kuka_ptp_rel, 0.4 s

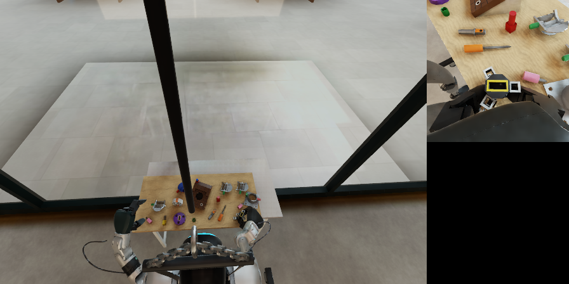R joints 0 -14 9 -34 -76 71 47, 260 -180 110, 39 58 -71, 83 -56 0, 22, tips -26 64 124, -26 93 122, -58 39 53. L joints -1 22 45 -5 23 -40 -19, 267 257 226, 64 -55 -53, 55 -15 82, 82, tips 19 28 126, 21 122 127, 46 35 50. Camera -75 -17 1056, 66 -4 -75, -5 -100 1

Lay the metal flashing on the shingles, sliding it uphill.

R: PTP_REL {A1 1.54, A2 1.29, A3 -1.41, A4 0.73, A5 3.15, A6 -2.80, A7 -3.75}
R: GRIP(0.0)
L: GRIP(87.1)
